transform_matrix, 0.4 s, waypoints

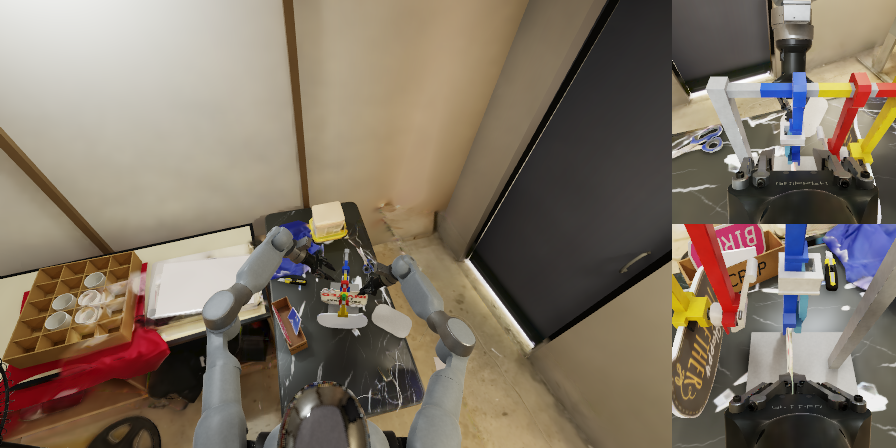R 631 -130 145, 5 58 -82, 100 -8 0, 3. L 646 -15 288, -6 -70 -71, -100 8 0, 47. Camera -47 -12 1398, 66 -1 -75, -1 -100 1
right matrix: 0.067 0.997 0.047 0.631 0.812 -0.082 0.577 -0.130 0.579 -0.001 -0.815 0.145; gripper: 0.003
left matrix: -0.056 -0.997 -0.056 0.646 -0.706 0.079 -0.704 -0.015 0.706 0.001 -0.708 0.288; gripper: 0.047

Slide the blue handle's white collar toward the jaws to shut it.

right matrix: 0.068 0.997 0.046 0.631 0.812 -0.082 0.578 -0.130 0.580 -0.002 -0.815 0.145; gripper: 0.000
left matrix: -0.055 -0.997 -0.055 0.643 -0.706 0.078 -0.704 -0.057 0.706 0.000 -0.708 0.249; gripper: 0.048
